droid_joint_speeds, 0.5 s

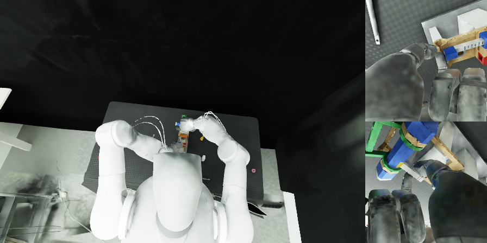R joints 95 -7 -53 46 -110 -46 28, 530 15 112, 28 25 -93, -8 -96 -28, 9, tips -38 -88 191, -36 -102 191, -21 -77 97, -3 -80 91, 17 -87 79. L joints 114 -13 -60 107 -114 -13 -24, 349 27 110, 26 11 -96, 45 -89 2, 3, tips -39 94 187, -38 102 188, -20 80 100, 0 82 92, 19 85 84. Camera 52 -12 1242, 43 2 -90, 10 -99 2

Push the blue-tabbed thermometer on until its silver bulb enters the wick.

[0.00, 0.00, 0.00, 0.00, 0.00, 0.00, 0.00, 1.00, 0.000, 0.000, 0.000, 0.000, 0.000, 0.000, 0.000, 0.000, 0.000, 0.000, 0.000, 0.000, 0.000, 0.000, 0.000, -0.01, 0.00, 0.02, -0.09, 0.02, -0.01, 0.08, 0.96, 0.000, 0.000, 0.000, 0.000, 0.000, 0.000, 0.000, 0.000, 0.000, 0.000, 0.000, 0.000, 0.000, 0.000, 0.000]
